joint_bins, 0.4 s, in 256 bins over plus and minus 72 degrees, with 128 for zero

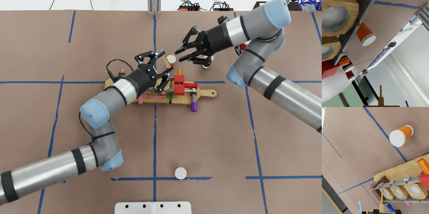R joints 51 -46 58 -1 141 135, 591 -96 206, -1 79 -61, -61 -49 -62, 24. L joints -26 -136 -64 -181 -68 190, 572 -45 197, 71 -67 -24, 66 50 56, 52. Camera 173 -11 813, 35 -2 -94, -2 -100 2

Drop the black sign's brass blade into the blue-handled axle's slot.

118 107 174 83 117 68 71 125 139 100 185 130 68 35
